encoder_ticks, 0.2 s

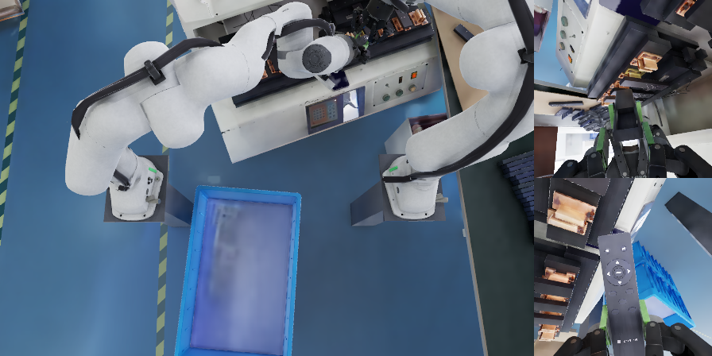R joints 13 -1 3 -134 21 118 44, 402 -288 175, -30 25 -92, -64 -77 0, 35. L joints 89 -37 -148 -98 26 171 125, 367 -265 219, 55 -48 -68, 65 76 0, 43. Camera -307 12 1258, 23 1 -97, 0 -100 -1
2190,2036,2081,523,2291,3388,2552,35,3061,1630,360,937,2345,3996,3476,43

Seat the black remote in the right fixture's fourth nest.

2200,2036,2091,508,2259,3443,2502,0,3037,1652,379,910,2353,3990,3467,63
